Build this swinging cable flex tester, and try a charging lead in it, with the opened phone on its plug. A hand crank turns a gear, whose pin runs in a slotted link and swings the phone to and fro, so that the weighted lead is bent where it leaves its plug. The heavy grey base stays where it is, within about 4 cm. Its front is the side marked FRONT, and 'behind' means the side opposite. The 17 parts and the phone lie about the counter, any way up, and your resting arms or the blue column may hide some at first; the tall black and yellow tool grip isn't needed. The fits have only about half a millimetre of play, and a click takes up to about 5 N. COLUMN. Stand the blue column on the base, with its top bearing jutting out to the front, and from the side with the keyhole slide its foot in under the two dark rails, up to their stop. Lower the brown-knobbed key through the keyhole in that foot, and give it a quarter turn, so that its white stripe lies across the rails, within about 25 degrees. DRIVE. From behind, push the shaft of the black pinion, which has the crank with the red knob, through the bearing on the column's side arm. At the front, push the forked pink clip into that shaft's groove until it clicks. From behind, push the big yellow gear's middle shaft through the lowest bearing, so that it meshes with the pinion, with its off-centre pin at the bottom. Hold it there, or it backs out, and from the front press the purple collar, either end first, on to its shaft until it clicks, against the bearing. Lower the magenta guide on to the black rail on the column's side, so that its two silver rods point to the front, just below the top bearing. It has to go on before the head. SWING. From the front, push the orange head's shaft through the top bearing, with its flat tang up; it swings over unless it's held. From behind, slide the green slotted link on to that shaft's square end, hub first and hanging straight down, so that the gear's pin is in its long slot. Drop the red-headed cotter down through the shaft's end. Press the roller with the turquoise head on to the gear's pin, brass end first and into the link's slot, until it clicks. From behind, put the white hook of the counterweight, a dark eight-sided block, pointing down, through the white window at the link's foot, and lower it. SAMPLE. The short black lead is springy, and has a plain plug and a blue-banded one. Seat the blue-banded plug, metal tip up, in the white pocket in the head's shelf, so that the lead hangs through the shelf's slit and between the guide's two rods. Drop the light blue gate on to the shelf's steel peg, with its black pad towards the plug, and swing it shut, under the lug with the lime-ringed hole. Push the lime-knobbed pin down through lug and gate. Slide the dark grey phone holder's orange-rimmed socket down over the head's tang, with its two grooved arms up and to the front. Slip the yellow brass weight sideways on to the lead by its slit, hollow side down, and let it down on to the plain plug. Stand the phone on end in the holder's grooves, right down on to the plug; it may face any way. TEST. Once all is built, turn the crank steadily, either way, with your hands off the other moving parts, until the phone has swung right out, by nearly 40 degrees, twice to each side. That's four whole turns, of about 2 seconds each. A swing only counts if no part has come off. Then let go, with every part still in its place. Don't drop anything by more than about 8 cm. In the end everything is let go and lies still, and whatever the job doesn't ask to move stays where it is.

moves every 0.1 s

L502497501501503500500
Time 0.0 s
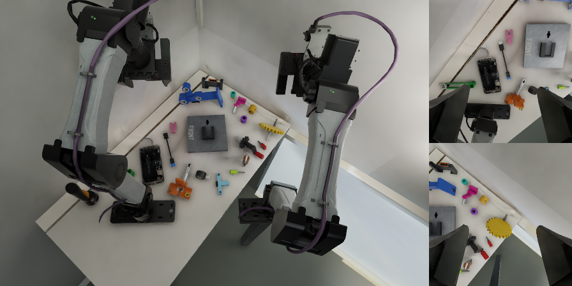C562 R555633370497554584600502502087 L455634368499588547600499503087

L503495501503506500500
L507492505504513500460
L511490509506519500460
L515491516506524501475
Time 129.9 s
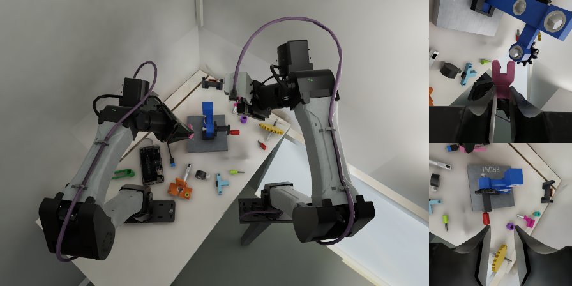C562 R515641352428563529506465593029 L482668348562570537555428543015

L523486492492497468490
L522486493491498468490
L521485495490498468490
L520487496489498469490
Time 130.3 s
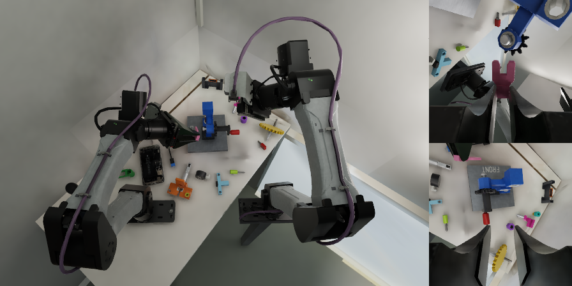C562 R515641352428563529506465593029 L487667345576555535533421552015

L519487496488498470490
L517488498487498471490
L515489499486498472490
L512491502487498476490
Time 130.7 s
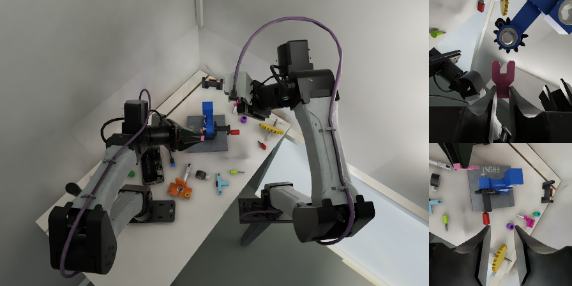C562 R515641352428563529506465593029 L490668345585540534510424565015

L510492503490499480490
L508491502493501484490
L507495502496502488490
L505498502498503491490
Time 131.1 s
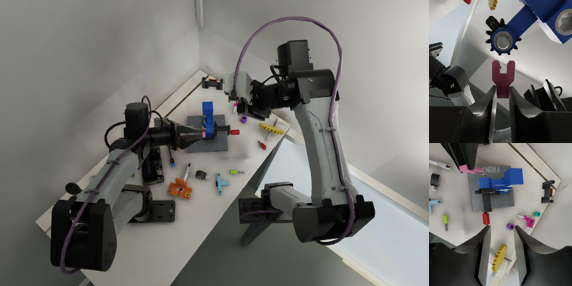C562 R515641352428563529506465593029 L492667348588532536498428570016

L504499499499503494490
L504499497499504495490
L503499495500504496490
L503500494500504496490
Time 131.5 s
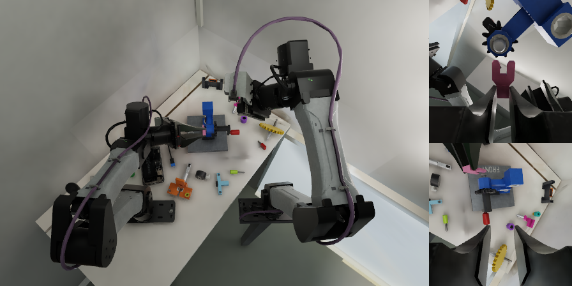C562 R515641352428563529506465593029 L492666348588531536497429570016

L503500494500504496490
L503500494499504496490
L503501495499503497490
L502500496500502498490
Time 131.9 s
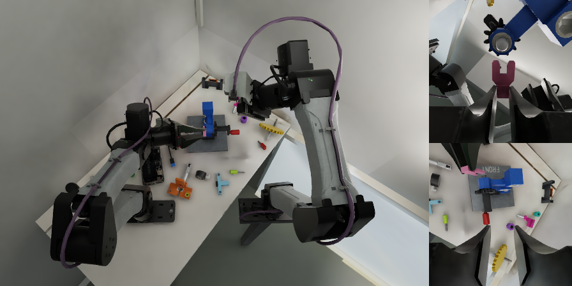C562 R515641352428563529506465593029 L492666348589529534496429570016

L502500497
hold
hold
hold
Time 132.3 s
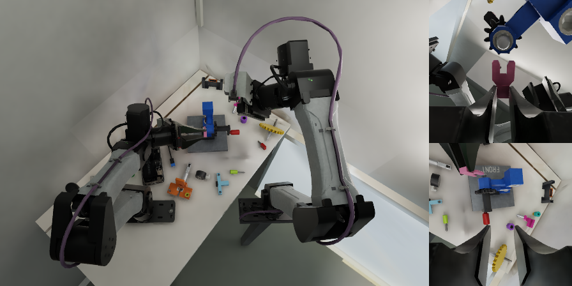C562 R515641352428563529506465593029 L493666347590528533496429570016

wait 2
L500503502499501500490
L500505504499502500490
L500505504
L500501503
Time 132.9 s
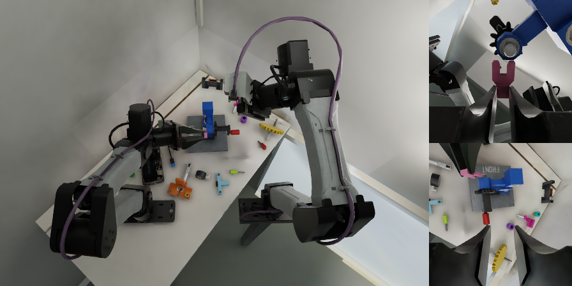C562 R515641352428563529506465593029 L493668347591529531497432573016

L500497502504501500490
L499497502504501500490
L499497502504501500490
L499498502503501500490
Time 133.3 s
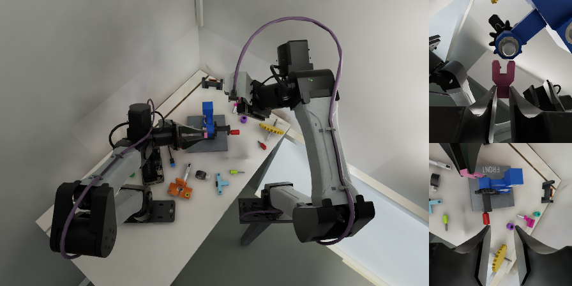C562 R515641352428563529506465593029 L493668347591528530497431572016

L499498502
L499498503
L500497502
L500497502
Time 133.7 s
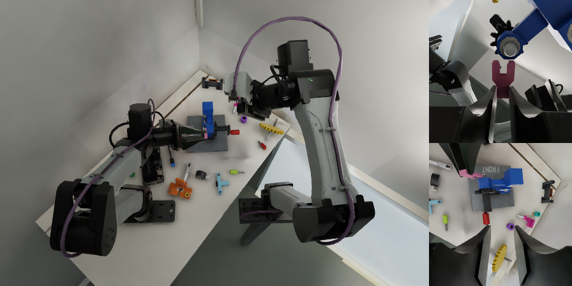C562 R515641352428563529506465593029 L493668347591528530498430572016

L500497502
L500497502
L500497502
L500498502
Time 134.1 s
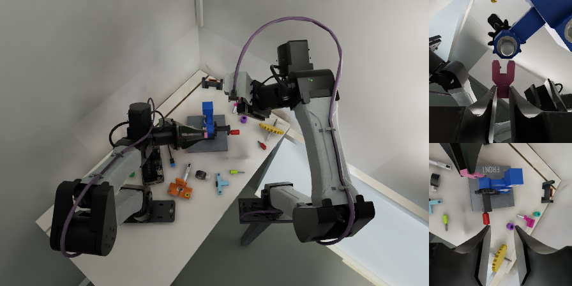C562 R515641352428563529506465593029 L493668347591528530498429571016

hold
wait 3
L499501501
L498501502
L498500502
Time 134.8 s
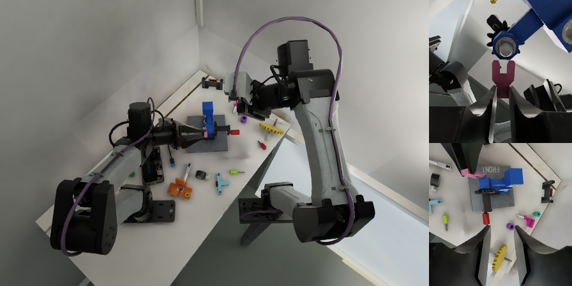C562 R515641352428563529506465593029 L493668348591528530498430571016

hold
hold
hold
hold
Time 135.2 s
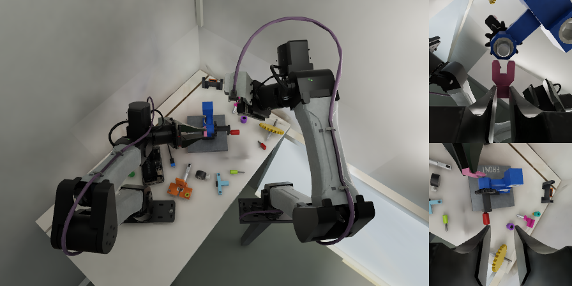C562 R515641352428563529506465593029 L493667348591528530498429571016

L500501500
L500502501
L500503502
L501503503
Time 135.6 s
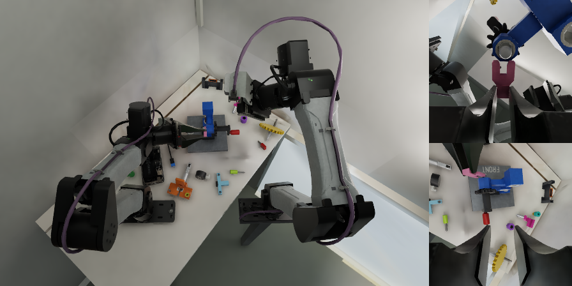C562 R515641352428563529506465593029 L493668348591528530498430572016

L501503505
L501503505
L501503505502499500490
L501502505
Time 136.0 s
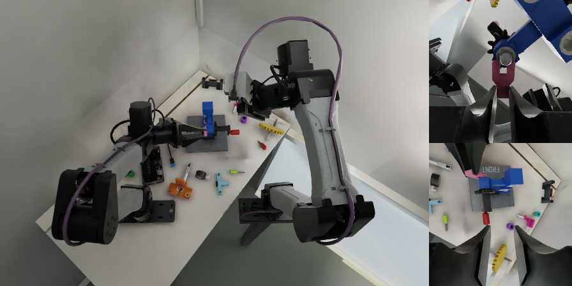C562 R515641352428563529506465593029 L493669350591528530498430571016

L501503505
L500504504500498501490
L500503502
L500502501
